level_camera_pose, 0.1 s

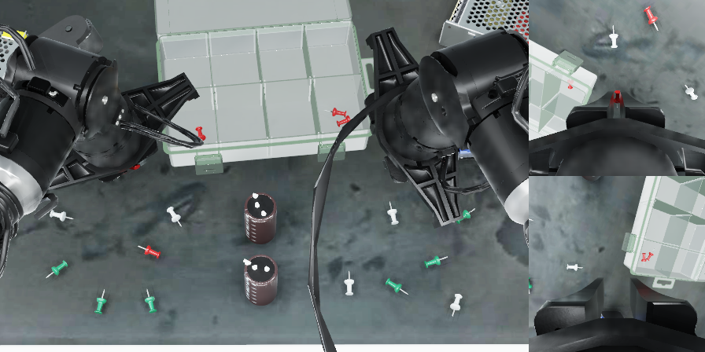R 112 768 455, -14 93 34, -33 -37 87, 25. L -121 813 467, 9 95 29, -83 24 -50, 7. Camera 853, 0 88 48, 100 0 0
R528692364486593534467463587025 L470703367509595529417524450007

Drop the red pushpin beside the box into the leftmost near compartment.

R536700350492597521465478591026 L472695368513593536441536428000
